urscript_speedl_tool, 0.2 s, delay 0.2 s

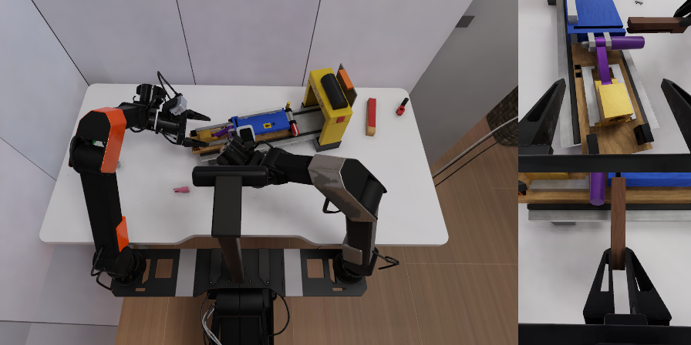R -21 778 448, -17 73 66, 97 0 24, 13. L -145 789 546, 94 34 1, 5 -13 -99, 96. Camera 896, 2 89 46, 100 -2 0

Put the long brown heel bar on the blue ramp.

speedl(in_tool([0.001, 0.002, -0.001, -0.02, 0.02, 0.00]), a=5) # right
rq_move(255) # right
speedl(in_tool([0.000, 0.000, 0.000, 0.00, 0.00, 0.00]), a=5) # left
rq_move(0) # left
